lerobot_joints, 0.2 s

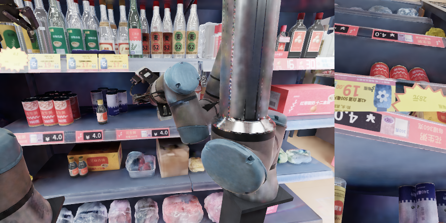R joints 124 -85 161 -229 -112 11, 310 -48 -149, 90 16 -40, -17 98 0, 74. L joints 73 -126 112 -101 -81 -15, 372 367 66, 45 2 -89, -2 100 2, 88. Camera -330 35 30, 91 -24 -33, -25 -97 0
{"right_j1.pos": 124.3, "right_j2.pos": -85.5, "right_j3.pos": 161.0, "right_j4.pos": -229.3, "right_j5.pos": -111.6, "right_j6.pos": 11.1, "right_grip.pos": 84, "left_j1.pos": 72.9, "left_j2.pos": -125.6, "left_j3.pos": 112.2, "left_j4.pos": -101.4, "left_j5.pos": -81.2, "left_j6.pos": -15.2, "left_grip.pos": 100}

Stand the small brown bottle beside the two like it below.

{"right_j1.pos": 125.6, "right_j2.pos": -84.0, "right_j3.pos": 159.6, "right_j4.pos": -228.9, "right_j5.pos": -112.8, "right_j6.pos": 11.8, "right_grip.pos": 84, "left_j1.pos": 72.9, "left_j2.pos": -125.6, "left_j3.pos": 112.2, "left_j4.pos": -101.4, "left_j5.pos": -81.2, "left_j6.pos": -15.2, "left_grip.pos": 100}
